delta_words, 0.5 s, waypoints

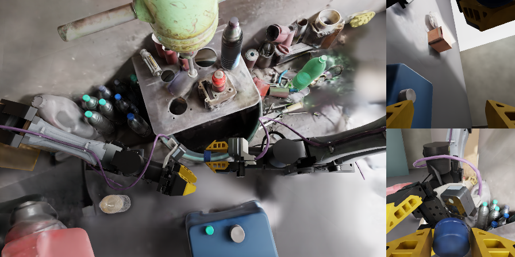R -12 597 104, -100 -2 5, 5 0 100, 29. L -65 655 39, 95 17 -28, 4 -91 -40, 60. Camera 812, -9 95 29, 100 9 0

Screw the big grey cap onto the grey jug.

R right 0 close 10 L right 19 down 50 near 65 tipaway 25 cw 16 tipleft 3 open 10
